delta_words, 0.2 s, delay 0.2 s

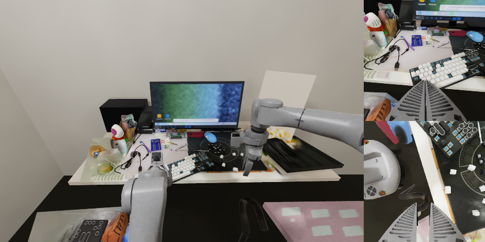R 305 567 498, 0 100 0, 28 0 96, 30. L -100 559 476, -7 69 72, 100 0 10, 0. Base. Camera 668, 0 50 87, 100 1 0

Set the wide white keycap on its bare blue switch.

R right 0 tipaway 0 open 1 L right 0 tipaway 0 B519502500
